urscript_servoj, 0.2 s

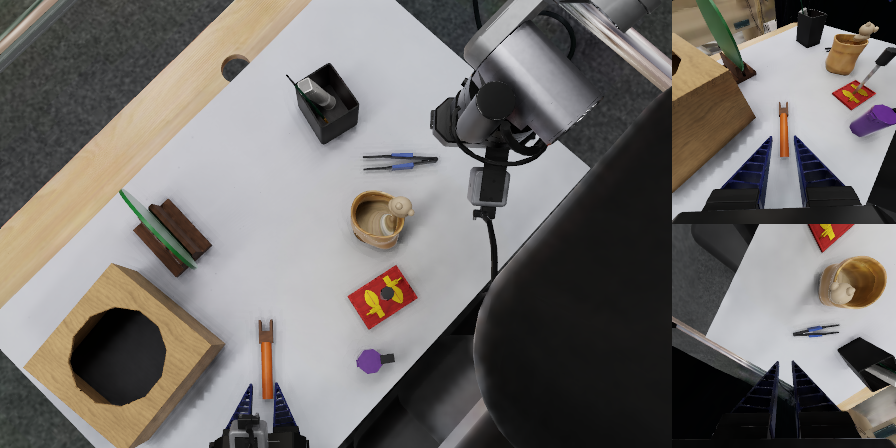R joints -58 -69 94 -125 -45 61 -135, 222 -246 128, 0 0 -100, 76 65 0, 20. L joints -15 57 -90 -84 -106 39 -58, 199 181 47, 59 -59 -54, -71 -71 0, 34. Camera 176 60 995, 11 -12 -99, -74 -68 0
servoj([-1.0181, -1.2042, 1.6443, -2.1741, -0.7884, 1.0584, -2.3556]) # right
rq_move(205) # right
servoj([-0.2537, 0.9946, -1.5767, -1.4745, -1.8443, 0.6730, -1.0107]) # left
rq_move(172) # left

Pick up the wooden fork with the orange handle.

servoj([-0.2640, 0.9382, -1.5966, -1.3806, -1.8750, 0.6961, -1.0642]) # left
rq_move(170) # left
